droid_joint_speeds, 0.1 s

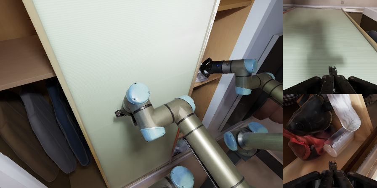R joints 79 -125 127 -153 -64 -64, 448 -132 1470, 84 29 -46, -54 49 -68, 0. L joints 92 -127 111 -105 -92 3, 339 443 1442, 50 0 -87, 0 100 0, 0. Camera -155 615 2063, 64 -34 -69, -47 -88 0

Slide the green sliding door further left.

[-0.58, -0.08, -0.02, 0.47, 1.00, -0.69, 1.00, 0.00, 0.00, 0.00, 0.00, 0.00, 0.00, 1.00]
